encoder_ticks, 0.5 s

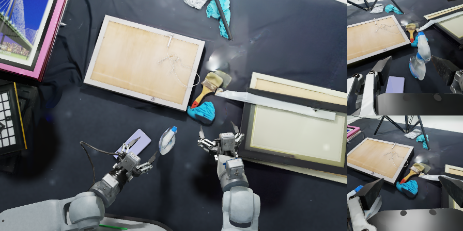R joints -95 58 40 106 25 -20 -17, 414 -325 239, 78 23 -59, 27 -96 -2, 101. L joints 64 -65 39 -107 -29 20 -41, 315 -107 213, 70 -43 -57, -52 -85 0, 74. Camera 290 -197 1246, 13 2 -99, 13 -99 0
969,2709,2498,3256,2332,1818,1860,101,2777,1310,2489,836,1717,2274,1582,74

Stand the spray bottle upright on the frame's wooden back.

969,2709,2498,3256,2332,1818,1860,101,2740,1300,2542,855,1691,2259,1550,74
